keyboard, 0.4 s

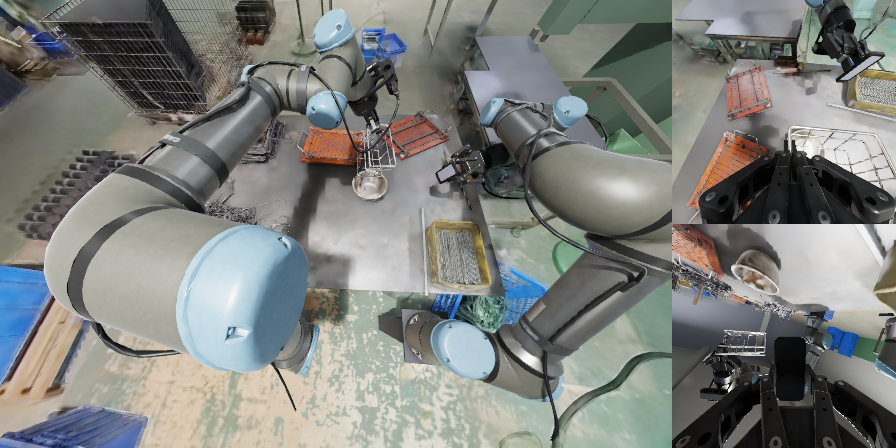R 353 514 409, -94 9 -32, 33 33 -88, 45. L 121 447 541, 46 87 18, 19 11 -98, 4. Camera 753, -4 91 41, 100 4 0

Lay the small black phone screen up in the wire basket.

R> x40 L> d13 f43 w17 i8 e6 l6 x4
